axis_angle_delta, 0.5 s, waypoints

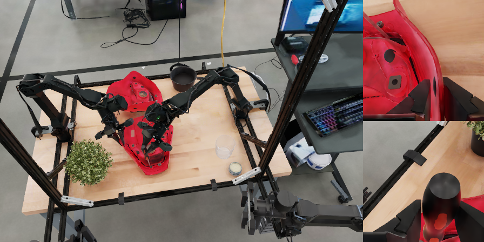R -236 57 168, -41 63 -66, 83 55 1, 23. L -142 162 109, -57 -31 -76, -9 94 -32, 6. Camera -888 5 1172, 61 -10 -79, -16 -99 0

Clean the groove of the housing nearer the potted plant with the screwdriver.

right position: 0.0 0.1 -0.3; rotation: 0.67 -0.74 -0.07 0.7; gripper: 0.0
left position: 0.0 0.0 0.0; rotation: 0.89 -0.46 0.08 0.1; gripper: 0.0
